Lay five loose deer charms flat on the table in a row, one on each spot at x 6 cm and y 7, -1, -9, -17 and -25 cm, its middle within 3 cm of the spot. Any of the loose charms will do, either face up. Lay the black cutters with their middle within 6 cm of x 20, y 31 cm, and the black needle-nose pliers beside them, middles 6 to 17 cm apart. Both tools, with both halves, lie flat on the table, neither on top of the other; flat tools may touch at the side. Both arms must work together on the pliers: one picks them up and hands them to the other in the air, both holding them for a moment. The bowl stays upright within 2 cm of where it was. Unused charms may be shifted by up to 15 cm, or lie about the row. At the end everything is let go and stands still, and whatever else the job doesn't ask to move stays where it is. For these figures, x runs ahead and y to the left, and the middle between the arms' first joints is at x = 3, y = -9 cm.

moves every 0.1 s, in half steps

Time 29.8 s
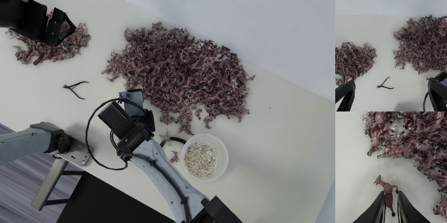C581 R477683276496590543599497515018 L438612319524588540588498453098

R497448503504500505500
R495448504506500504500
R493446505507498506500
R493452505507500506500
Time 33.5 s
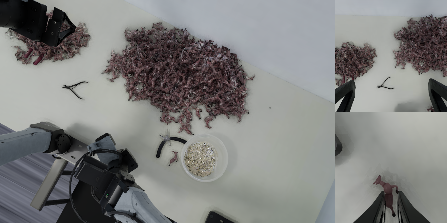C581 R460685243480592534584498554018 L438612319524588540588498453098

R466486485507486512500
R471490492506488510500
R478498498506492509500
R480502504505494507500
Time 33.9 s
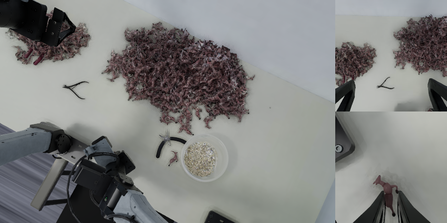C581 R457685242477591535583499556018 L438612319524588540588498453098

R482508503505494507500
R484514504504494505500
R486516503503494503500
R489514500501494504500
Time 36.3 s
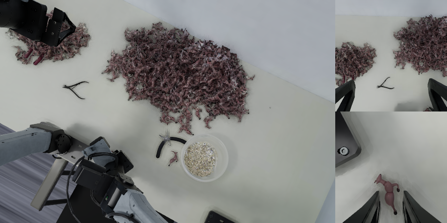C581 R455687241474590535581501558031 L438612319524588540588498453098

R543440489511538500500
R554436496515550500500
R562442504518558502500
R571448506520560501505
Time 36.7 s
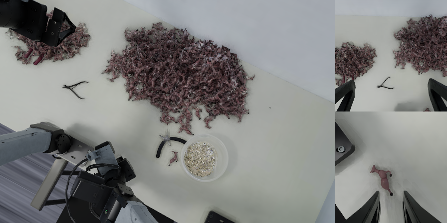C581 R459682239480588544591500542032 L438612319524588540588498453098

R580452507522562500505
R595452507523562499505
R604452508525562499500
R611454510525562497500
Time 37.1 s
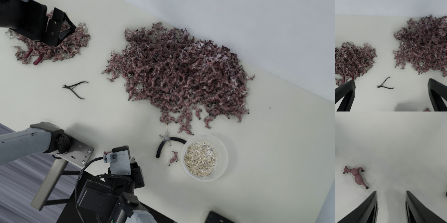C581 R470680239493584554599498516038 L438612319524588540588498453098

R610458510525560497500
R584460510520546496500
R575466509520546496500
R571468511522550496500
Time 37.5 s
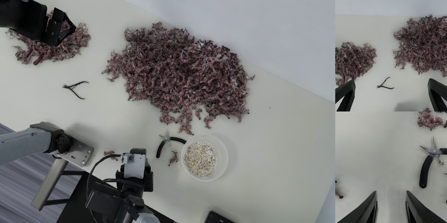C581 R479679239506581559600498493038 L438612319524588540588498453098

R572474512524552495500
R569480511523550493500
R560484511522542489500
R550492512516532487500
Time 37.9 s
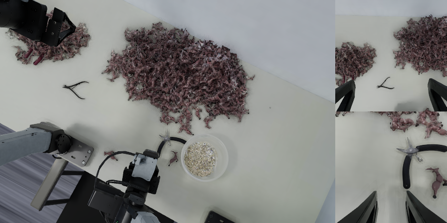C581 R486680240517577562596501472038 L438612319524588540588498453098

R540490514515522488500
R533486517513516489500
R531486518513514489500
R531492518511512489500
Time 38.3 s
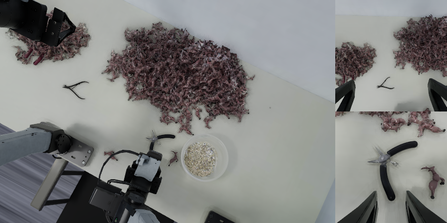C581 R487681240521575562594502466038 L438612319524588540588498453098

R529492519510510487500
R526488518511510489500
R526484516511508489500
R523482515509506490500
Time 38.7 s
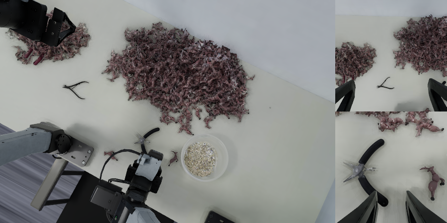C581 R488682241523575563593501464038 L438612319524588540588498453098

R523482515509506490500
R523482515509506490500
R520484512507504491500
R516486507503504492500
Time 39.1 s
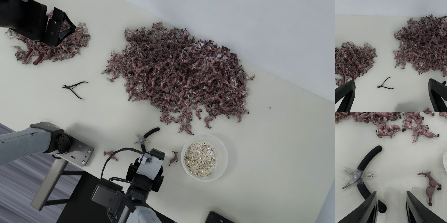C581 R490681242526572565593500462038 L438612319524588540588498453098

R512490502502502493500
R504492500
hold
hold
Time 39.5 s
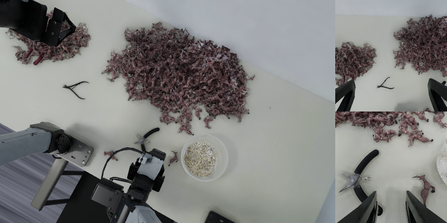C581 R491680243528571565592498462038 L438612319524588540588498453098

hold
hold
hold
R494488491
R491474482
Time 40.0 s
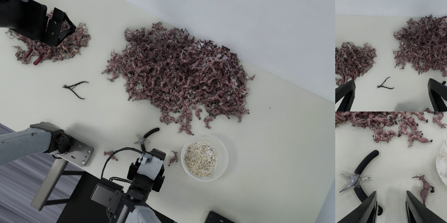C581 R491679243529571565592498461038 L438612319524588540588498453098

R487468479499490503500
R486466475497480503500
R489470477498472505500
R490476480496466506500
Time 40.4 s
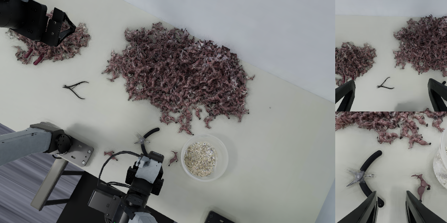C581 R491675241525571566594497467038 L438612319524588540588498453098

R488488485496464506500
R477494490496462510500
R470498490496460512500
R466496490495458515500
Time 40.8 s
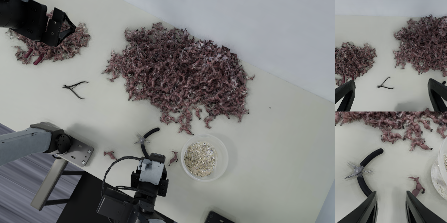C581 R492675239517571568598495481038 L438612319524588540588498453098

R463494493495456515500
R461494494495454515500
R458496493493450514500
R460496497493448514500
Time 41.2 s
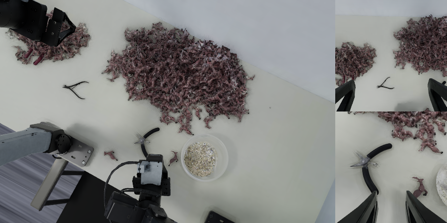C581 R491676238506574567600493499038 L438612319524588540588498453098

R458494497493448516500
R458492497496448517500
R455490496498448518500
R456488498501450519500
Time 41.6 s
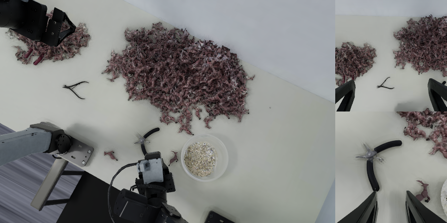C581 R491678238494577564598493518038 L438612319524588540588498453098

R454486499506450519500
R452484499508450520500
R451486502510450520500
R448486505511452522500
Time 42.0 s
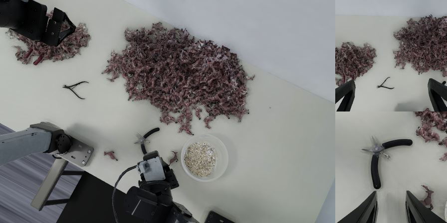C581 R491680238483577561593492535038 L438612319524588540588498453098

R449486507511460522500
R449484507509470522500
R449484507509476522500
R454492508506480521500
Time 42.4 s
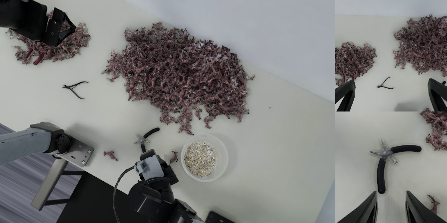C581 R488680239476575561590493544038 L438612319524588540588498453098

R460498507505484517500
R467500503504486516500
R470494499504486516500
R470490499505486517500
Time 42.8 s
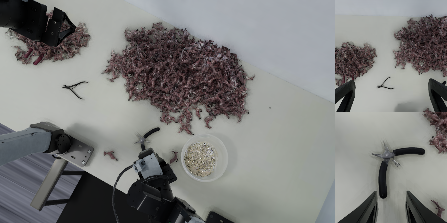C581 R487681240475575561589493545038 L438612319524588540588498453098

R471492498502488516500
R471492498502488516500
R474488500504490516500
R475486501505492513500
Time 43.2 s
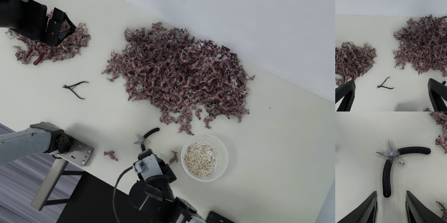C581 R486682239471575559587496548038 L438612319524588540588498453098

R478484504504496511500
R483484507504498509500
R489488504503500507500
R495492504
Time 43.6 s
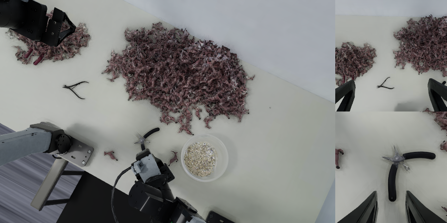C581 R484681240466573560587499550038 L438612319524588540588498453098

R499494503
hold
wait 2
R501504502
R500508504500500500500
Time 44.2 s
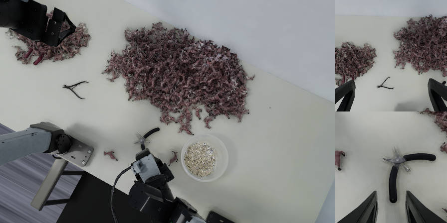C581 R483681240466572560587499550038 L438612319524588540588498453098

R497516510
R496522510499498498500
R497526508
R497526503
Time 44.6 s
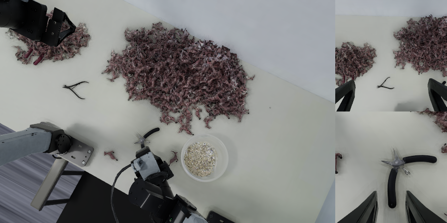C581 R483682242466572561587500550038 L438612319524588540588498453098

R495524504
R496526506
R498528505
R499526503
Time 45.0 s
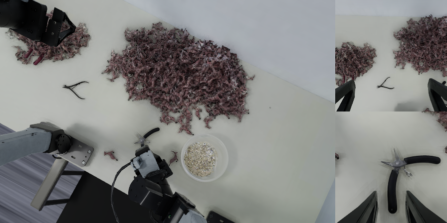C581 R482684243465572561587500550038 L438612319524588540588498453098

R500522500
R502518499
R503518497
R503518497
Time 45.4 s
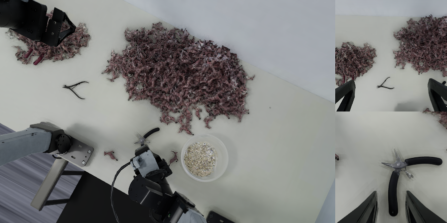C581 R482684243465571561587500550038 L438612319524588540588498453098

R505518496
R505518496
R505516496
R502508499
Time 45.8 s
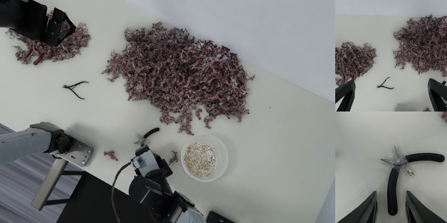C581 R482686242466572560586499550038 L438612319524588540588498453098

hold
hold
R500500500500498500491
R500500500500498500491
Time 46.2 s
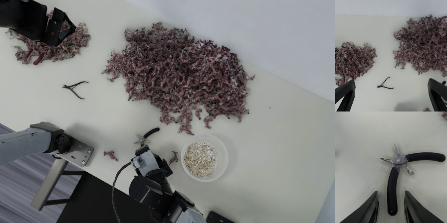C581 R482686242465572560586499551032 L438612319524588540588498453098

R500500500500500500482
R500500500500500500482
R500500500500500500484
R500500500500500500489
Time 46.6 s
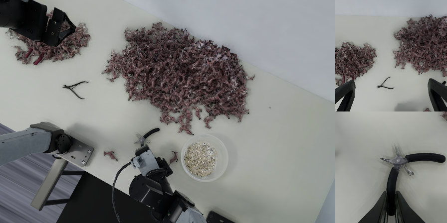C581 R482686243465572560586499551012 L438612319524588540588498453098

R500500500500500500490
R500500500500500500495
R500500500500500500495
R500488500500500500495
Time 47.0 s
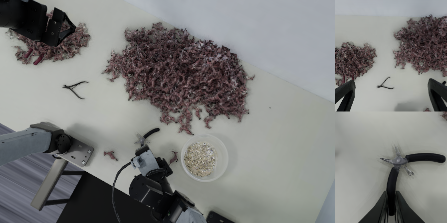C581 R482686243465572560586499551012 L438612319524588540588498453098

R500476500
R500458500
R500440500
R498430501
R492426507
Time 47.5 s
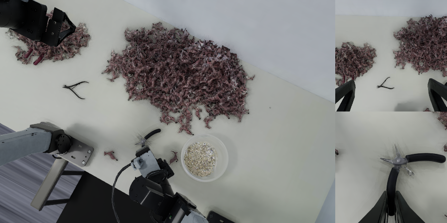C581 R483682242466573559586499551012 L438612319524588540588498453098

R492442507
R493458505
R495468504
R494466507
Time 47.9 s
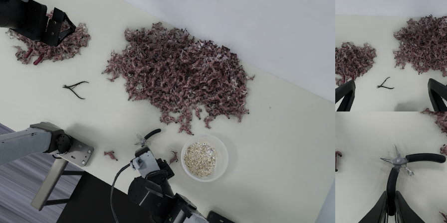C581 R484681241467574558586498551012 L438612319524588540588498453098

R490462508504500505490
R488462509505500507490
R488464509505500507490
R494476507
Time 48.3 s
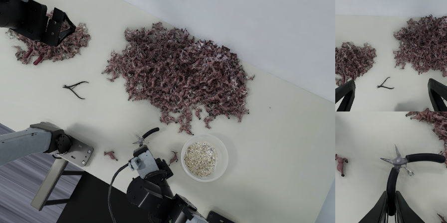C581 R482677242465572559586500551012 L438612319524588540588498453098

R499492503
hold
hold
hold
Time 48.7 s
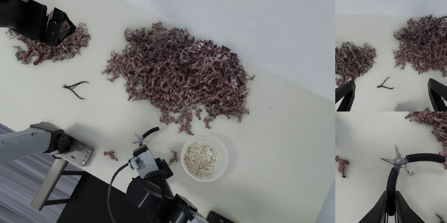C581 R482676243465573559586499551012 L438612319524588540588498453098

hold
R500486504499492496490 L506508483499516498495
R500472511499482492490 L513518467499532496495
R500462515497472488490 L519528450498546494492
R496462512495464487490 L521528440502554493494
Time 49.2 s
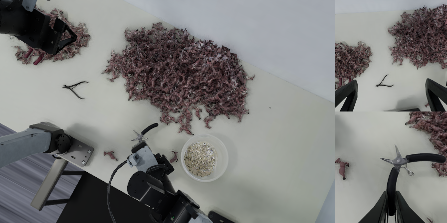C581 R482672246463574557582497557012 L440617315529589534582496443090

R497474503491456482490 L525526434504558490492
R498488494487452479490 L529528432506562489494
R497496488485448478490 L533530431508562488492
R496502484485446478490 L535532430507562486494
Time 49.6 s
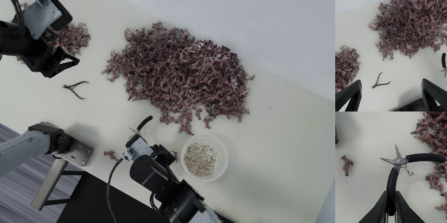C581 R482666249459578547569493572012 L443623304540589525564493423080

R497508482484444481490 L535534426507562486492
R496518480481444480490 L538534422507564486494
R497528477479442480490 L539534420506564487492
R497530475477440481490 L540534417506566487494
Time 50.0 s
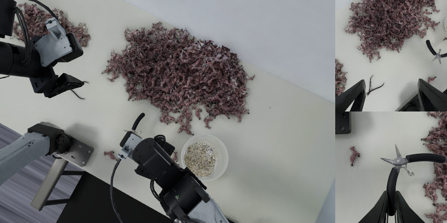C581 R482663250456583533549492587012 L446629293548587513539492408069

R498528473477438485490 L540536415503564486492
R498526473477438490490 L537536414503562486494
R497524471476438494490 L535534415500562485492
R496524469477438496490 L532532418500560485495
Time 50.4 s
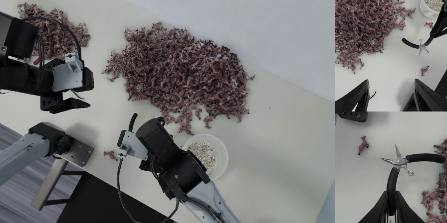C581 R482663251453587517525495597012 L451636281552585497510491401059

R496520467477438501490 L530530424500560485492
R495520465476438505490 L527528427500560483494
R497518465476438510490 L525524434500558483492
R497516465475440512490 L522524437500558485495
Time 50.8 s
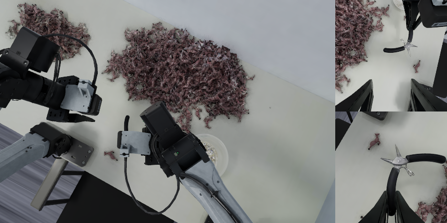C581 R482662252449586500498498600012 L455641272553583482481492402050

R496514463475442514490 L520522442500560485492
R495512461474444517490 L517522446499560487494
R496512458475444518490 L515522451497558488492
R498512458475446518490 L513522452496558489494
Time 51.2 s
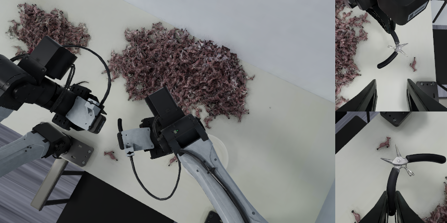C581 R481661253445583486472498596012 L457645266549582470453496412040

R498512458476450520490 L510522455496558489500
R498510458476452520490 L509520458494560491500
R500508457476454520490 L506518457494560490500
R500508457474456521490 L505518457494560490500
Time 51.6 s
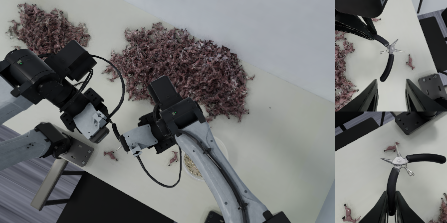C581 R481661253444578474451494587012 L459649262539582458430497429038

R502510456474468515490 L503518458491558488500
R501510454471480509490 L501518459491554488500
R501510454472490505490 L499514464490542491500
R499510460471496503490 L496512469488528492500
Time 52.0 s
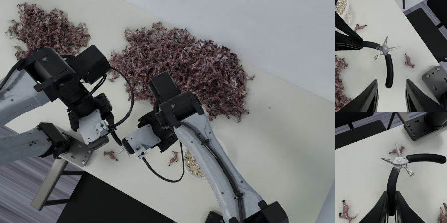C581 R482660252444576468442492581012 L461652259531581450414500448038

R498512462471498503490 L495512472487518494500
R499512464470500501490 L493516472486512497500
R498512468474500500490 L495516472487510499500
R499506477480500499490 L496516474487510499500
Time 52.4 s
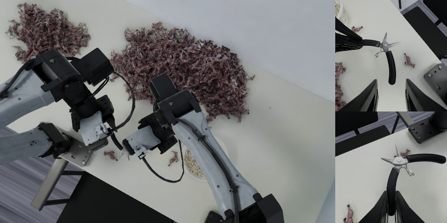C581 R481662249444573461442499581012 L461655258529580448412502453038

R500500485487500501490 L496512474487508499500
R499496492 L495508476487506501500
R499498496 L495502476487504501500
L493500477486504501500
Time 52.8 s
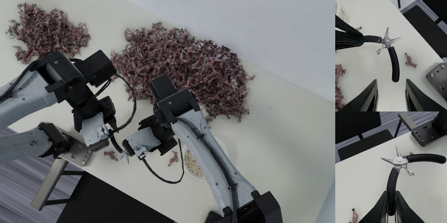C581 R481662248443571458442502581012 L461656258529580448411503455038

L491500478486502503500
L490498476486502503500
L490498476486502503500
L491498478488502503500
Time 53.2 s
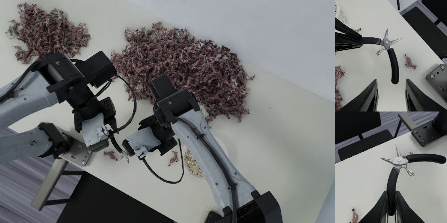C581 R481662248443570457442502581012 L461657257529579446410503456038

L491498482489502504500
L490496487491500504500
L492496490495500504500
L493498494
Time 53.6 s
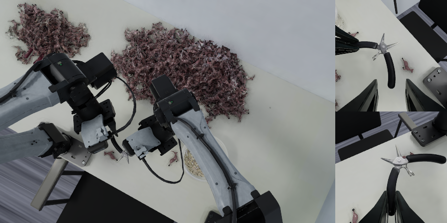C581 R481662248443570457442502581012 L461656255528577443410500456038

L497498497
hold
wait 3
L502504499
L504508499502496499500
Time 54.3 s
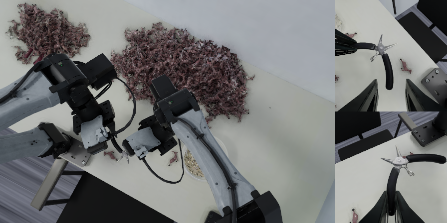C581 R481662248443570457442502581012 L460656254527577442410499457038

L507514495502494499500
L512518497503492497500
L517514504504492494500
L520512507504492494500
